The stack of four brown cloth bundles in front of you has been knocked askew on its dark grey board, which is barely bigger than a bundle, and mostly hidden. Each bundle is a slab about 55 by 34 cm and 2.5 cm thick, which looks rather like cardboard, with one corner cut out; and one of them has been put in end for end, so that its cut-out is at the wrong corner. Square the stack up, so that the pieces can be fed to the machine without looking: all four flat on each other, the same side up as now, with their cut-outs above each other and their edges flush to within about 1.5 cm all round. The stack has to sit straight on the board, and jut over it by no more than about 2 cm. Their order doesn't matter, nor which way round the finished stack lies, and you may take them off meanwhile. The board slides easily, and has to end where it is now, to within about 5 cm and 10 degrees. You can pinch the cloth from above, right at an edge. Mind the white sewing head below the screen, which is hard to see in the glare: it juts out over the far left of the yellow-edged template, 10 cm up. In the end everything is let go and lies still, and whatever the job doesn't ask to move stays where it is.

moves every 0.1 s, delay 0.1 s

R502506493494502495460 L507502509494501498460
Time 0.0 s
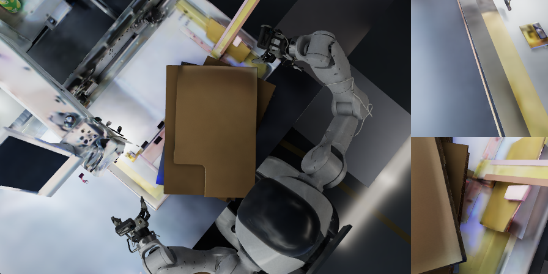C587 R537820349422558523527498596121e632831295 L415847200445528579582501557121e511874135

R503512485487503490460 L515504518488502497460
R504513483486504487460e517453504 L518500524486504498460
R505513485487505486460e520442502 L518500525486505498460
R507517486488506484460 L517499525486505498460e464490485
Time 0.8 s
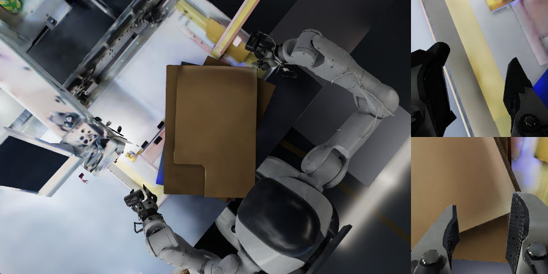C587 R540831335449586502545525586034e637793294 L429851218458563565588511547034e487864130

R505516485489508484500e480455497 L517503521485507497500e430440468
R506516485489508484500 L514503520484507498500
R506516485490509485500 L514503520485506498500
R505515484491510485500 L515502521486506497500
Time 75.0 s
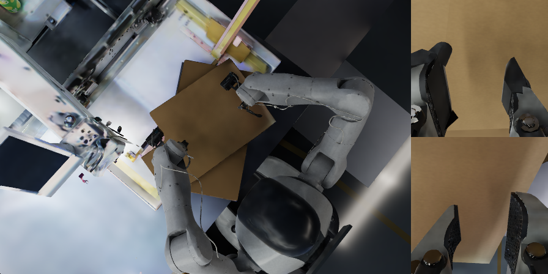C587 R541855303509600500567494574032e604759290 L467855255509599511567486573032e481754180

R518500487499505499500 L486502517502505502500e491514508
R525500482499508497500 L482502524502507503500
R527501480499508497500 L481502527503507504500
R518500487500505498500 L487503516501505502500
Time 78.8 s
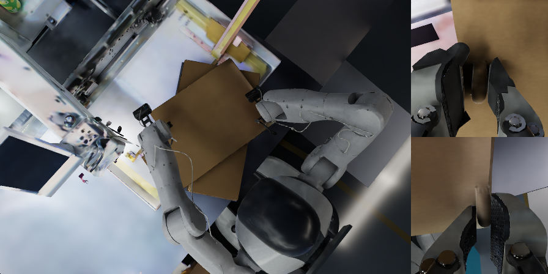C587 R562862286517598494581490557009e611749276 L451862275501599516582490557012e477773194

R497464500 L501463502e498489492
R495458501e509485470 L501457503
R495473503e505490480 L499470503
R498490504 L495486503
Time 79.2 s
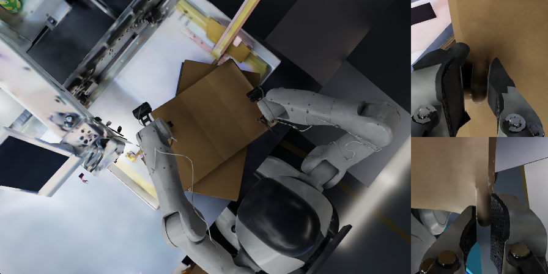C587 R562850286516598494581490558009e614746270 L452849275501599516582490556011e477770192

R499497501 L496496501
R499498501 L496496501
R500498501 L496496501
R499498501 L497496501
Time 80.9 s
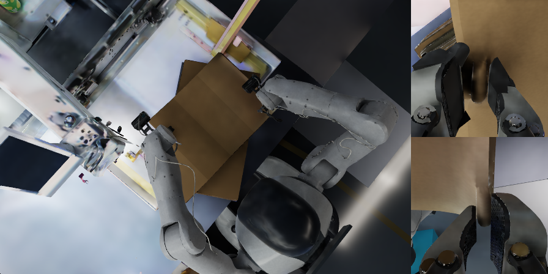C587 R560848302516599499566490575009e611747273 L455849267497599516566490575012e476761183

R495502524499490499492 L511498484500490500490
R492501531500486499492 L515499482500487499490e495491482
R493502524500490500492 L512498486500490500490e496493485
R491502523499490500492 L513499486500490500490
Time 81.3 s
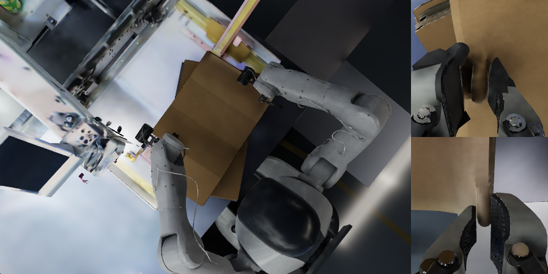C587 R557848312517599502554489584009e607749277 L459848261494599516554490584012e475757177

R486501529499486499492 L517499483500487500490
R489502522500489499492 L513499487501491499490
R487502521500489499492 L515499487501491499490e514484493
R482501526500486500492 L519500483500486500490e522479495
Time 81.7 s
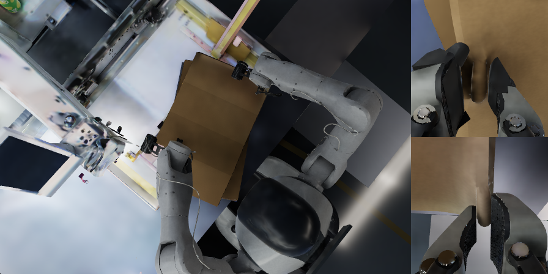C587 R552847322517598505536490593009e601751282 L465848254493599515537488592012e476753172

R485501521500490500492 L512499486499490502490
R488503516500492500492e482503504 L511501489499493501490
R486504517500490500492e480503504 L514503490500491500490e524485502
R490512513500493499492 L511511492500494500490e525488508
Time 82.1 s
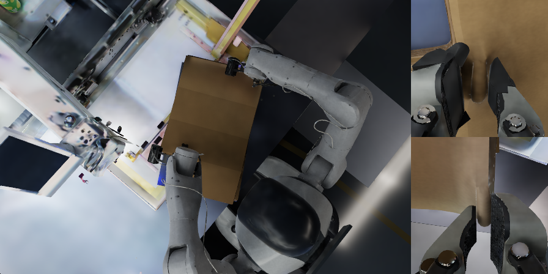C587 R546847329515599506523490597009e596754285 L470848249490599513524489597012e481748171

R493519508500497500492 L504518495500497501490
R497522503 L502521497
R500521501 L502521498
R502521500 L502522499e508503514
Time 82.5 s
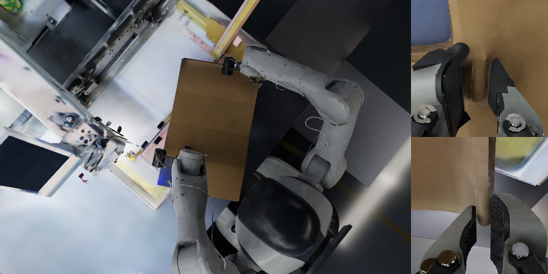C587 R544854332515599508519489598009e591756287 L471854248489598513519489598012e487746174

R502522498 L502522500e509504515
R501519497 L502515501
R501515496 L503512501
R501510496499499499525 L503507501500500499522
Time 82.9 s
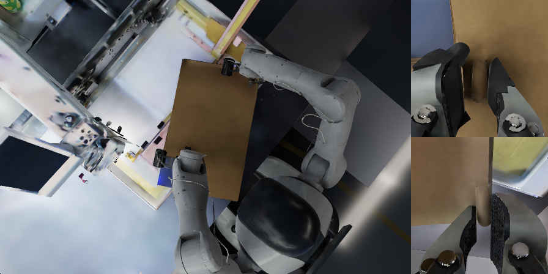C587 R544860333515599508519489598009e590758289 L471861247488598513519490598012e488748178

R501506497499499499525 L503504501500500499522
R501503498499499500518 L503503501500501499517
R500503498 L504504499
R500503498 L504503499
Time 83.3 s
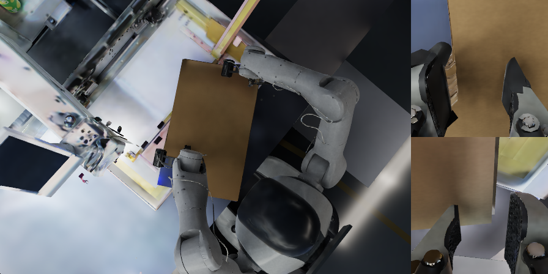C587 R544861333516598508518489598032e589758290 L471862248488598513519489598032e488748178

R500503499 L504503499
R500503499 L503503499
R500488499 L502488499
R500474499 L501473500
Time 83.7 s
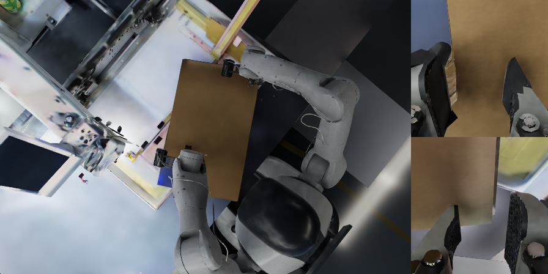C587 R544861332516598507518490598032e589758289 L472862247489599512519490598032e488748178

R499478502 L499478503
R498490504 L499491503e506496498
R500497502 Le505498501
R500497502
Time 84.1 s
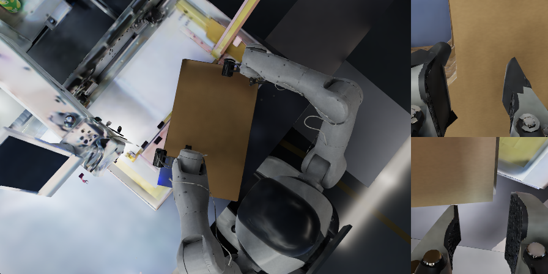C587 R544856332515599507518491598032e591756288 L472856248489599513520490598032e490745176

R500497502
R500498502
R500498502
R500499502
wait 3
R506480504 L502480493
R512460508 L504460485
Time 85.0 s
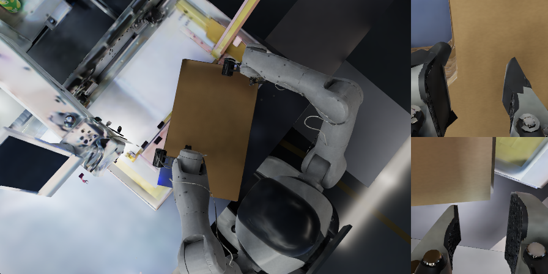C587 R545854332516598507518490598032e592756287 L472854247489599512519490598032e491744174

R517450515 L504449481
R522450517 L507450475e525478461
R514471511 L504470485e520486477
R502491505e500496495 L498489496
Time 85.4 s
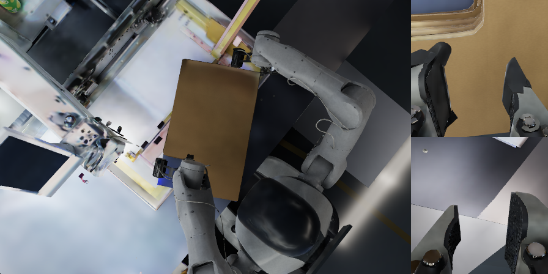C587 R552836337516598507517490598032e599753284 L475837239490599513520490598032e497737162

Re496497497
hold
hold
hold
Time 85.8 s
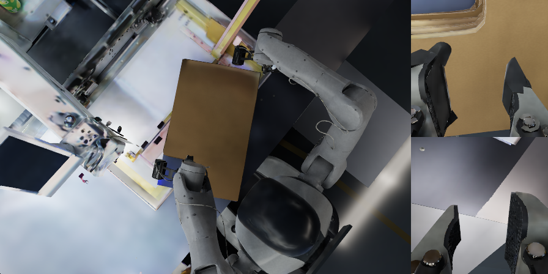C587 R552835338515599508518490598032e599752283 L474835238489599513519489598032e499736161

hold
hold
hold
hold
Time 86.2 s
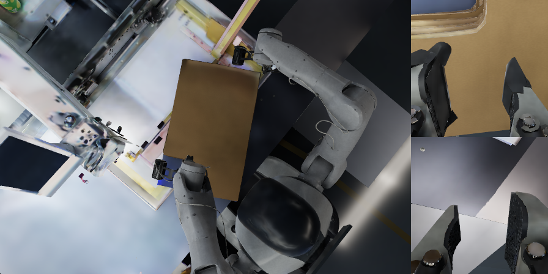C587 R552835338515599507518490598032e599752283 L474835238489599513519490598032e499736161

hold
hold
hold
hold
